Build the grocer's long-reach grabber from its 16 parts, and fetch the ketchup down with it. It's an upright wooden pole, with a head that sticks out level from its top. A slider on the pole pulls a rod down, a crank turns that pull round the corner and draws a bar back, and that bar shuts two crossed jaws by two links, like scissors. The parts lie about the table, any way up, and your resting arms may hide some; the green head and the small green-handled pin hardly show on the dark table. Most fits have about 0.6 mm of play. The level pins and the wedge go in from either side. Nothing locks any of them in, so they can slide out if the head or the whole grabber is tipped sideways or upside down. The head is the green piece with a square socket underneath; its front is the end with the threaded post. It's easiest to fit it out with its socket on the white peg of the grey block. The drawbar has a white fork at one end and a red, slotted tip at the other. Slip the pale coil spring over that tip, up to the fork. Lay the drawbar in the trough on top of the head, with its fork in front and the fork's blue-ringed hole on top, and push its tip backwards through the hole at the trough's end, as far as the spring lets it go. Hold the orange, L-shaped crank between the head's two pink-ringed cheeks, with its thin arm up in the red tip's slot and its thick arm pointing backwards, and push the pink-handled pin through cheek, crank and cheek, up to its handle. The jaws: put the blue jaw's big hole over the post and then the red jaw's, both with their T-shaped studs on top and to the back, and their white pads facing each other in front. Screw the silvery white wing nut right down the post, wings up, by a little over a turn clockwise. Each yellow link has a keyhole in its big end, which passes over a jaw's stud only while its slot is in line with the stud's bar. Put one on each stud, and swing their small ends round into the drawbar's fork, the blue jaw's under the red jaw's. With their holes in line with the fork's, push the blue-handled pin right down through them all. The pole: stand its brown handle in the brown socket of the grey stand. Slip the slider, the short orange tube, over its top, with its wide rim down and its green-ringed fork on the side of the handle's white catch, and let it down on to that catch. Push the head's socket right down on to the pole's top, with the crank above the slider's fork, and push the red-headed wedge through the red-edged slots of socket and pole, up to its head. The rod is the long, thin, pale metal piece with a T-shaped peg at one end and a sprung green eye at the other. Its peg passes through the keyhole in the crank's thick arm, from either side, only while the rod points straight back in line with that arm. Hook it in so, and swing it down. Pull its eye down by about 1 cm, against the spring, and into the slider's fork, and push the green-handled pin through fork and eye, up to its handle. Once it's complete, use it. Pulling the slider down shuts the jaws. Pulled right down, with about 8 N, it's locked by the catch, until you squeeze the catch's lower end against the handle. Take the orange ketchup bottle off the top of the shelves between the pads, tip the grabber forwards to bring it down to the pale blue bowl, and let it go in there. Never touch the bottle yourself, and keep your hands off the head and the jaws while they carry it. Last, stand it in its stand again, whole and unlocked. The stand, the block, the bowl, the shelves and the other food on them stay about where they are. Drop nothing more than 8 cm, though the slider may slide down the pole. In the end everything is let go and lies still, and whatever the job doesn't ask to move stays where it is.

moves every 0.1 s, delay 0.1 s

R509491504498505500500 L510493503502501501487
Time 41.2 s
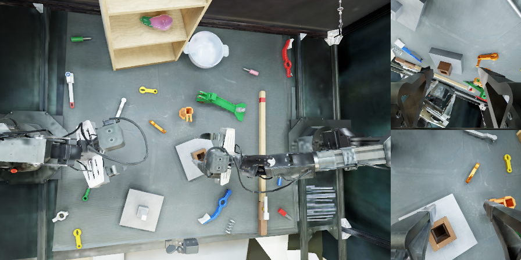C574 R548684248431570519507480598062 L499680244567574492474533591063

R518484508496509500500 L519488505504503503487
R535468511491516500500 L539475511507505503492
R547459513488521500500 L552468515508507504500
R558460509484522499500 L560467519509507504500
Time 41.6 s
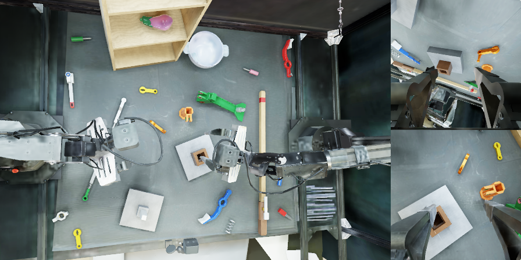C574 R557679251436573524520485597062 L507677246562578494477526594050

R564466505483521497500 L563470522508508505500
R543479501488514498500 L543479514505505502500
R520491500495506499500 L522486507
R505499499 L509490501
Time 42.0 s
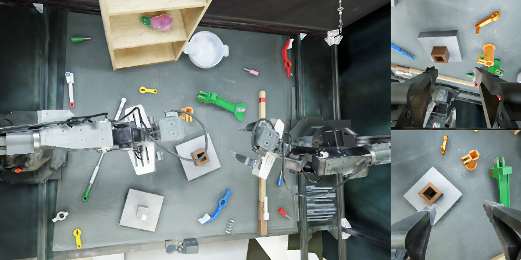C574 R574668254443578525540500592062 L523671252556583496483517597050

L506490501
L505490501
R499499499 L504490501
R499499499 L504491500
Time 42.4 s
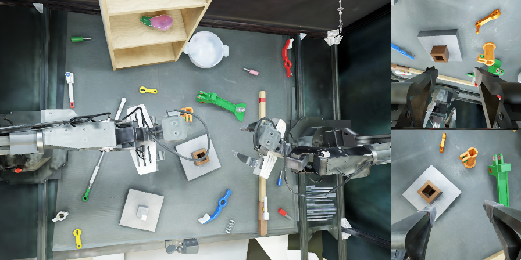C574 R575668254443578525541500591062 L523671253555583496483516597050

L504490501
L504491501
R499499499 L504491500
R499499499 L504490500
L504491501
L504490501
L504490500
L504490501
L504491500
L504491501
L504491501
L504491500
L504490500
L504491501
L504490501
L504491501
R525493496492505497500 L526488511503504500500
R550486492485511495500 L547485522506508502500
R566485487481512493500 L559488531507509504500
R571490482480510491500 L562491534506509504500
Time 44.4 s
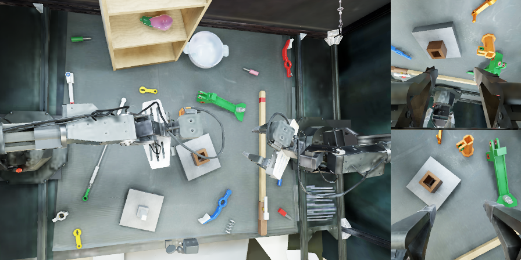C574 R585664252447582520548509587062 L533670257551586496489511599050

R571495477479506490500 L560496537505510503500
R569497474479504490500 L557500540505510503500
R557499477483502491500 L554506542505511503500
R544501482487501492500 L551509544504511502500
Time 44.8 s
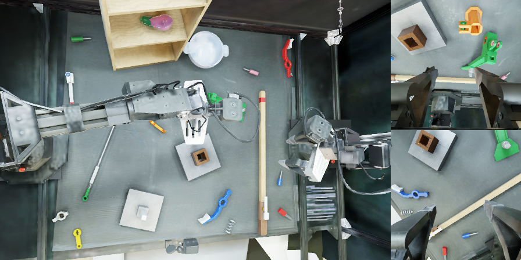C574 R607661245455589504556524579062 L550673269544590495500505600050

R525503490493500494500 L546513545503511502500
R511504495497500496500 L543516546503511501500
R503505499 L536517544503510501500
R502506500 L531516540502510500500
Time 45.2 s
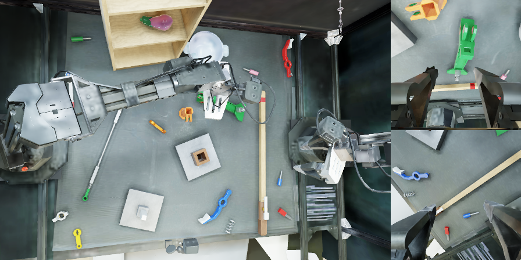C574 R618659241459591495557530576062 L565683284536593493515502599050

R501505500 L522507530502507498500
R500505500 L515499521501505497500
R500505500 L510489511501502497500
R500505500 L506486506501501497500
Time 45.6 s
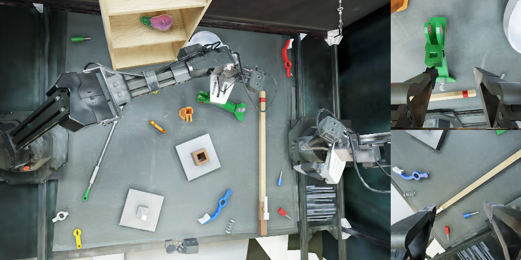C574 R618660241459591494558530576062 L572693295532594490524502597050

R500505500 L503485506502500497500
R500505500 L502485505501500497500
R500505500 L502485505501500497500
R500505500 L502485505502500497500
R500505500 L502485505502500497500
R500505500 L502485505502500497500
R500505500 L502485505501500497500
R500505500 L502485505501500497500
R500505500 L502485505502500497500
R500505500 L502484505502500497500
R500505500 L503484505501500496500
R500505500 L506474506502500494500
R500504500 L509464508503500492500
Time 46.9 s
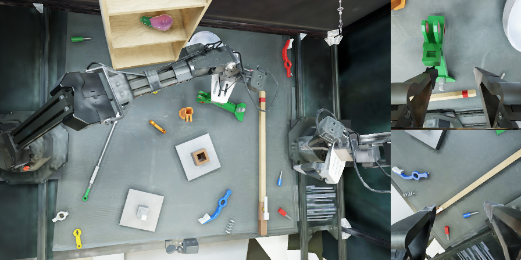C574 R618660241460591494558530576062 L573693296532594490525502597050

R500503500 L508464507503500492500
L506469505503500493500
L505472504503501494500
L505471503503501494500
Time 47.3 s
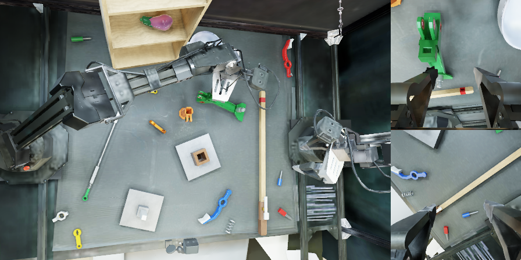C574 R618661241461592495558529576062 L574691297534594491524501597050

L502482501501501497500
L498493499500500499500
L499492500
L501490500
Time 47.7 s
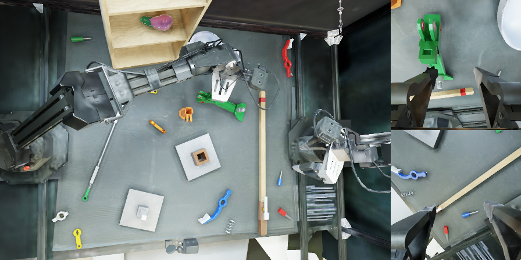C574 R618661241461592495558529576062 L574692297533594491525501597050

L501487500
L501486500
L501486500
L501486501
L501486500
L501486501
L501486501
L501485500
L501486500
L501486501
L501486500
L501485500
L501486500
L501486501
L501486501
L501486500
L486482495501500497500
L471478491501500497500
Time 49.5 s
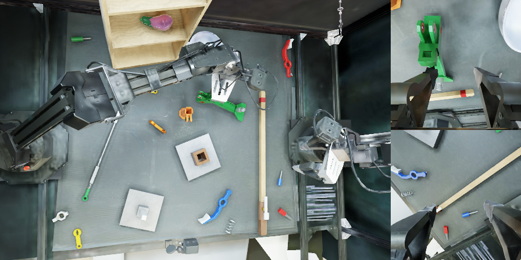C574 R618661241461592495558529576062 L574693297532594490524501597050

L461474488501501497500
L459472488501501496500
L459470488502500495500
L459471488502500495500
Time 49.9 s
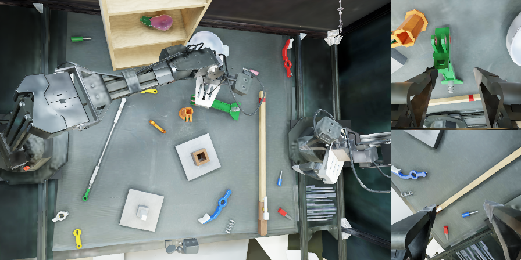C574 R618661241461592495558529576062 L560690292532594490525502597050

L459473488501500496500
L459474487501500496500
L473480492501500496500
L489485497501500497500
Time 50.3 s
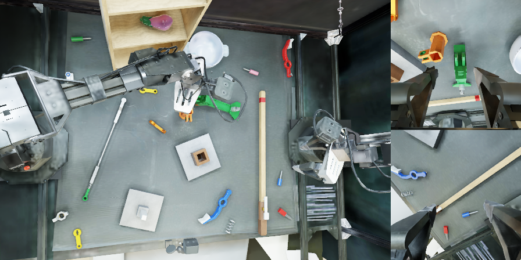C574 R618661241461592495558529576062 L546684287534594491525500597050

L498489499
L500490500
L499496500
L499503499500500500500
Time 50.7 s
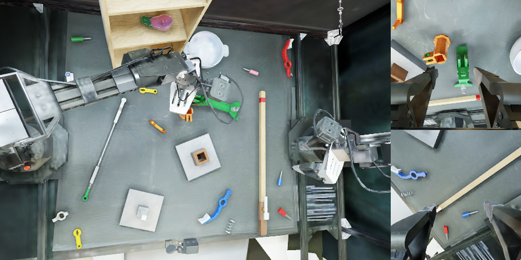C574 R618661241461592495558529576062 L544684287534594491525500597050

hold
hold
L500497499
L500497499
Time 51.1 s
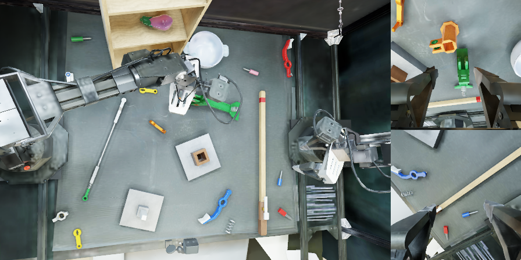C574 R618661241461592495558529576062 L544685287534594491525500597050

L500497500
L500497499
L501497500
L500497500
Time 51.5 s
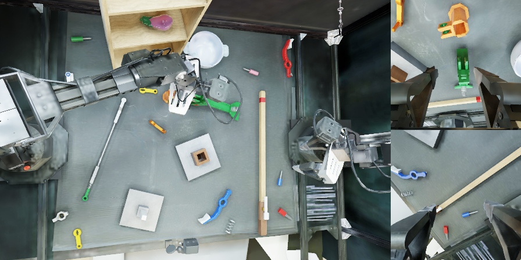C574 R618661241461592495558529576062 L544685287534594491525500597050

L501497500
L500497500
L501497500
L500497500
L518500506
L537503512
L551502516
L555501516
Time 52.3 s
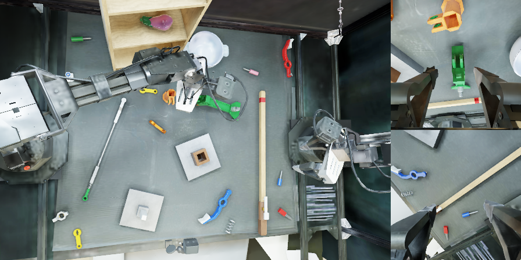C574 R618661241461592495558529576062 L550688289532594491525501597050

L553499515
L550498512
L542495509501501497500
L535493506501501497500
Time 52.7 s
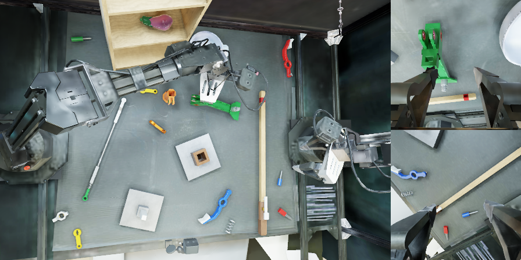C574 R618661241461592495558529576062 L566692296532594491524501597050

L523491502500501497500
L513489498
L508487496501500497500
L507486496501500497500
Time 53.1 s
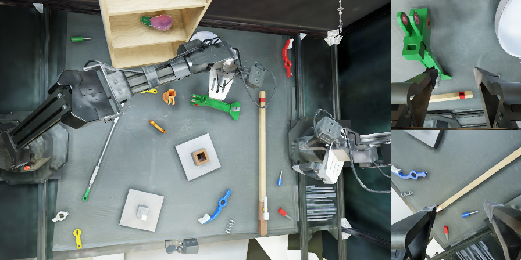C574 R618661241461592495558529576062 L572693298532594490524502597050

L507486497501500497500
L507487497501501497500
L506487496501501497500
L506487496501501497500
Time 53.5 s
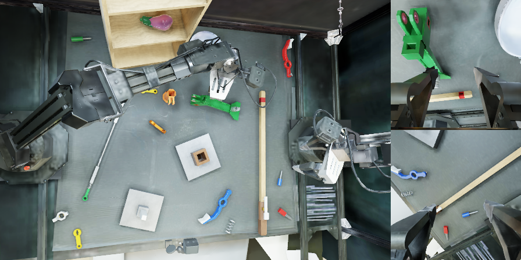C574 R618661241461592495558529576062 L572693298532594490524502597050

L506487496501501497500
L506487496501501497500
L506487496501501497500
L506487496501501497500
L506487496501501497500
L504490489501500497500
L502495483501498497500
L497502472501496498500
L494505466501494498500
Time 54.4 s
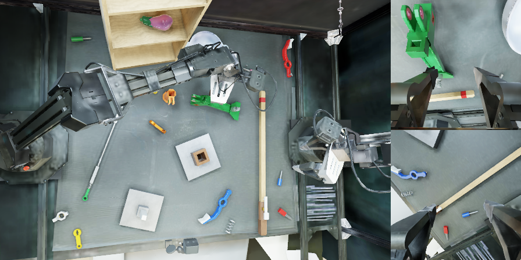C574 R618661241461592495558529576062 L573694296533594491523501597050

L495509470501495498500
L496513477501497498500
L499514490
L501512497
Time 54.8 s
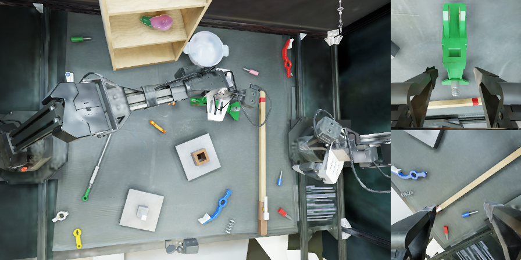C574 R618661241461592495558529576062 L572701285534594493517501598050

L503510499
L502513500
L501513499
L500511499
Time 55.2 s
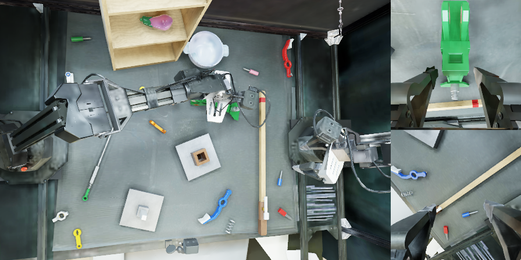C574 R618661241461592495558529576062 L573704285535593494517500599050

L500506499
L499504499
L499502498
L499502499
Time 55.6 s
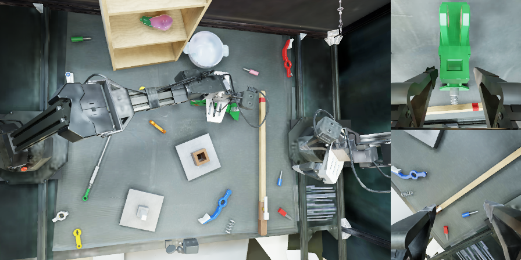C574 R618661241461592495558529576062 L574706285535594494516500599050

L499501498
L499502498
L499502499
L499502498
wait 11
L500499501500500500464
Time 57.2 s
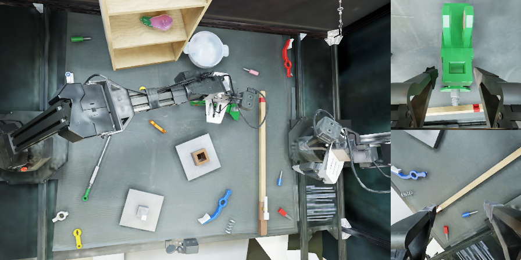C574 R618661241461592495558529576062 L573706284535594494516500599050

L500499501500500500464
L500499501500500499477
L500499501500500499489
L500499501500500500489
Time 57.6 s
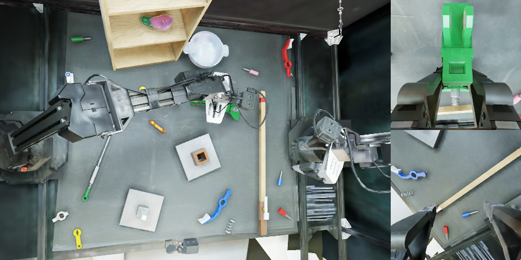C574 R618661241461592495558529576062 L574706284535593494516500599025

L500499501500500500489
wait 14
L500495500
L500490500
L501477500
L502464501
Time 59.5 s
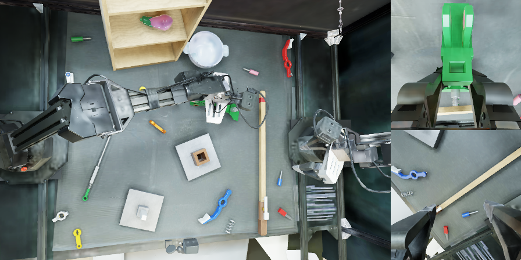C574 R618661241461592495558529576062 L573706284534594494516501599025

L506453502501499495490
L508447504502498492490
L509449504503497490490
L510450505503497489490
